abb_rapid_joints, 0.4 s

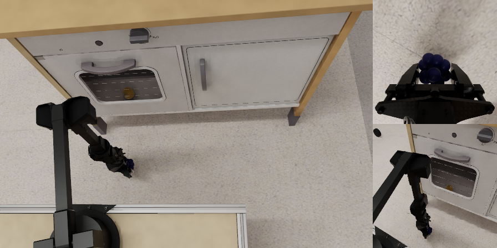R joints 13 87 6 0 -9 -110, 251 59 60, 10 2 -99, -83 -55 -10, 47. Camera 0 -250 1020, 39 11 -92, 4 -99 -10
MoveAbsJ [13.4,87.1,5.6,0.0,-8.6,-109.9], vmax, fine, tool0;
g_MoveTo 46.7;

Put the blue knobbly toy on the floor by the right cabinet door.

MoveAbsJ [5.9,86.5,6.9,0.1,-9.4,-109.8], vmax, fine, tool0;
g_MoveTo 40.3;
